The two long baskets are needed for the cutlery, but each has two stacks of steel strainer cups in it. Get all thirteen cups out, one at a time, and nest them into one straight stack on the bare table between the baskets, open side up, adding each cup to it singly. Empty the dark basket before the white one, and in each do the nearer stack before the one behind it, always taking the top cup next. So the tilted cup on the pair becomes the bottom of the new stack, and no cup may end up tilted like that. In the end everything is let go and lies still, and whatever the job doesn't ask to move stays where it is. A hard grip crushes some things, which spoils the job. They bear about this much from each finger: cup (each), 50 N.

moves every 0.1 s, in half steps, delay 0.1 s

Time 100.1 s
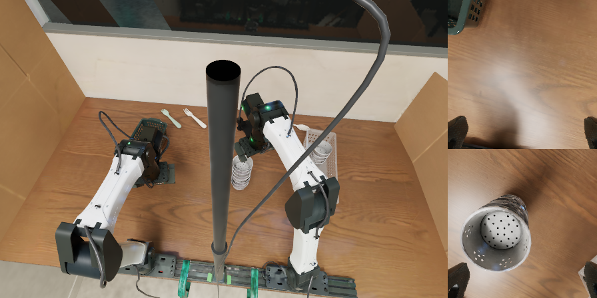C556 R536681363494599512588500547091 L445693342496599515599501515091

R629528529500428506500
R626540517500420508500
R626546506500414508500
R624546499501412510500
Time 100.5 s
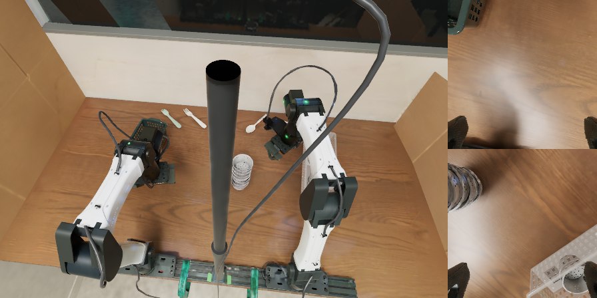C556 R561684366489599510572501570091 L445693342496599515599501515091

R622548491503412511500
R623550484502414513500
R619554474502422513500
R614554467503428511500
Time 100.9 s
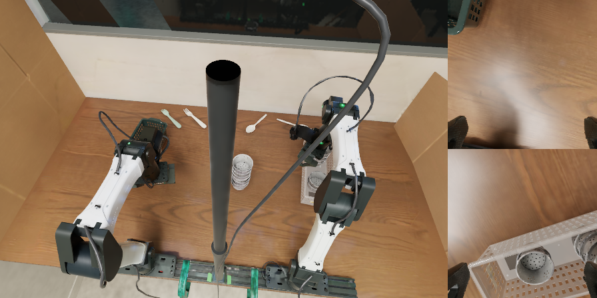C556 R584690364484599506544502590091 L445693342496599515599501515091

R590560468503444511500
R569570470501460510500
R541570481499472510500
R521562490499482510500
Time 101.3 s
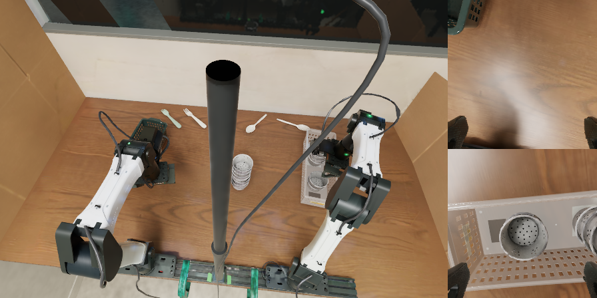C556 R599698359482598503526502597091 L445693342496599515599501515091

R507542496500488508500
R500528497500492508500
R497518500499494510500
R497514503500496508500
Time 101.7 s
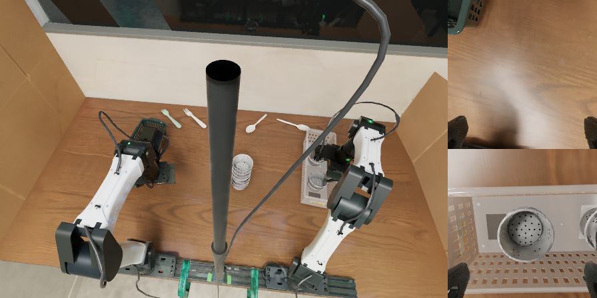C556 R600702358481598502521502598091 L445693342496599515599501515091

R497514503500498508500
R497514503500498508500
R499512501499500507500
R499508501
